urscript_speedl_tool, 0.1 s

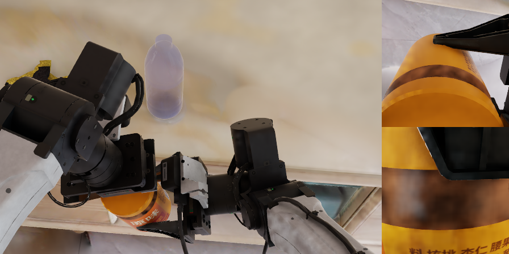R -40 702 289, -96 27 -1, -4 -12 99, 73. L -66 631 285, 25 96 15, 96 -26 5, 73. Camera 751, 3 86 51, 100 -4 0

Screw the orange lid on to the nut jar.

speedl(in_tool([0.000, 0.000, 0.000, 0.00, 0.00, 0.00]), a=5) # right
rq_move(169) # right
speedl(in_tool([0.000, 0.006, -0.001, 0.03, -0.01, 1.16]), a=5) # left
rq_move(77) # left
